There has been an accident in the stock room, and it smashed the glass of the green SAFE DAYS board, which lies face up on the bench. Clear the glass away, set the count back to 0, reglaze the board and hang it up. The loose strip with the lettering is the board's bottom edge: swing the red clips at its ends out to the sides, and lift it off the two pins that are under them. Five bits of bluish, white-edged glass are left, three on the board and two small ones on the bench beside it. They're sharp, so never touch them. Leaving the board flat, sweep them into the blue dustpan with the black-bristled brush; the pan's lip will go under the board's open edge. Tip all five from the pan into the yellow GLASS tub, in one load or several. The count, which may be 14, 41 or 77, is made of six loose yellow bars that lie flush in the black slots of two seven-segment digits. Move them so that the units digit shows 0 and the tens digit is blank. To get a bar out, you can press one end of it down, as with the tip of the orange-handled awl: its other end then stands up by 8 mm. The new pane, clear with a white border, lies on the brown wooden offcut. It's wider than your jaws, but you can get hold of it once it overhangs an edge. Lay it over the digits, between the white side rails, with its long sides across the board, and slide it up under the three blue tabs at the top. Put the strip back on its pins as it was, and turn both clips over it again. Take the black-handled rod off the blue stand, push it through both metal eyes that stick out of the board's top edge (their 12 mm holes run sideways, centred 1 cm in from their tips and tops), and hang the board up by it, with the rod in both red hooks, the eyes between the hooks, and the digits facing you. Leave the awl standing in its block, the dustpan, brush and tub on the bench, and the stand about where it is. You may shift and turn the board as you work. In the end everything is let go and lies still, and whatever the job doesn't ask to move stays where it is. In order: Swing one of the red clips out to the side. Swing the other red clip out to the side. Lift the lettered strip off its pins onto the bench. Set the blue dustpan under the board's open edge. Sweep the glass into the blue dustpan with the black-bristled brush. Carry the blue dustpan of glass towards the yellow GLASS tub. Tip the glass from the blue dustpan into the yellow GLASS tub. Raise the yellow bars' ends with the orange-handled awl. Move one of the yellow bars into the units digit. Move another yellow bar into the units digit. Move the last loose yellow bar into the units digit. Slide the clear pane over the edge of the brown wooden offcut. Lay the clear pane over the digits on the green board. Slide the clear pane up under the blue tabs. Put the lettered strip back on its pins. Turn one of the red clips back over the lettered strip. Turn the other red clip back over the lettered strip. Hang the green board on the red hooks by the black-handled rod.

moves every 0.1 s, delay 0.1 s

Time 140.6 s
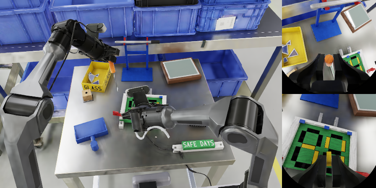C549 R505671380507571570402519491009 L472641414540581542410526536016

R495507499
R494505500
R494503500
R494502500
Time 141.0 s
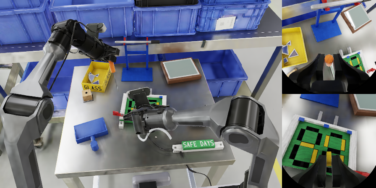C549 R505672379506571571402519490009 L472641415540581542410526536016

R494502500
R494502500
R495502500
R496502500
R497500501
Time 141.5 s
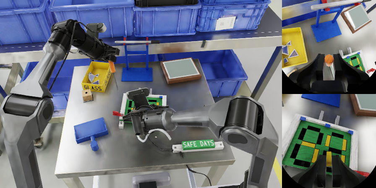C549 R505672379506570571403520489009 L472641415540581543410526536016

R498499501
hold
hold
hold
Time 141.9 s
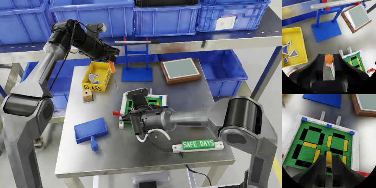C549 R504672379506570571403520488009 L472641415540581542410526536016

hold
R501507500
R501514500500499501492
R501516500
R502516499
R499509499499501500492
